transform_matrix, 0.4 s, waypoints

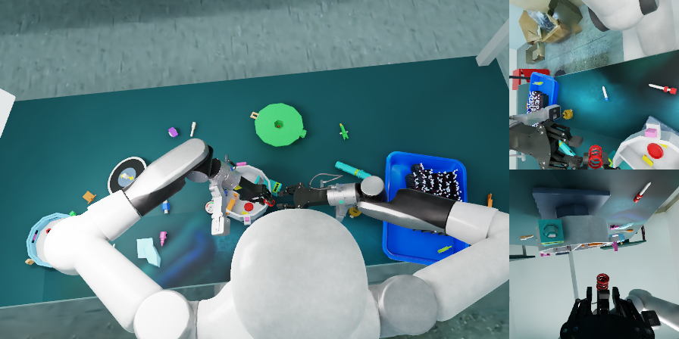R 316 -45 196, 11 92 -39, -97 18 15, 31. L 320 7 198, -22 -62 -75, 4 77 -64, 21. Camera 8 51 1260, 36 -2 -93, -9 -100 -1
right matrix: -0.201 -0.974 0.108 0.316 -0.359 0.176 0.916 -0.045 -0.911 0.145 -0.385 0.196; gripper: 0.031
left matrix: -0.975 0.042 -0.220 0.320 0.173 0.767 -0.619 0.007 0.142 -0.641 -0.754 0.198; gripper: 0.021

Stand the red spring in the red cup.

right matrix: -0.205 -0.973 0.108 0.313 -0.362 0.177 0.915 -0.057 -0.909 0.149 -0.388 0.200; gripper: 0.032
left matrix: -0.975 0.042 -0.219 0.320 0.172 0.767 -0.619 0.007 0.142 -0.641 -0.754 0.198; gripper: 0.000
